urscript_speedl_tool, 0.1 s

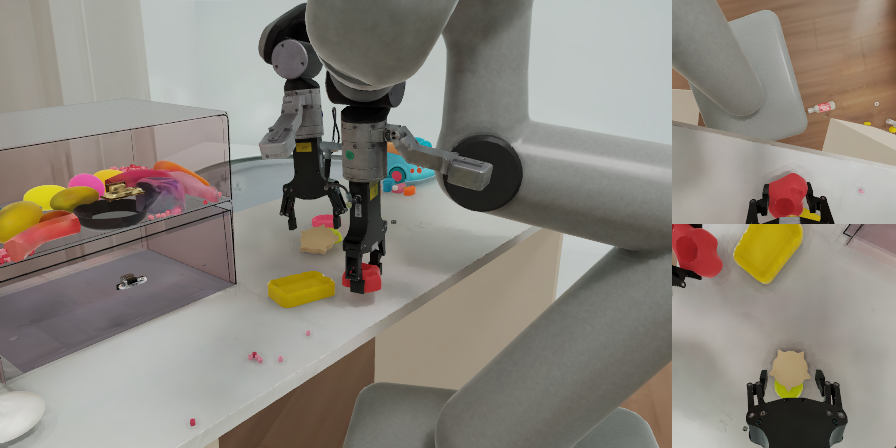R -37 331 970, 8 99 -14, -95 12 27, 69. L 40 340 775, 3 100 3, -44 4 -89, 51. Camera 380, 0 33 94, 100 0 0

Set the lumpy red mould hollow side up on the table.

speedl(in_tool([-0.004, 0.018, -0.010, -0.08, -0.06, 0.04]), a=5) # right
rq_move(0) # right
speedl(in_tool([0.001, -0.020, -0.005, -0.03, -0.01, 0.11]), a=5) # left
rq_move(107) # left
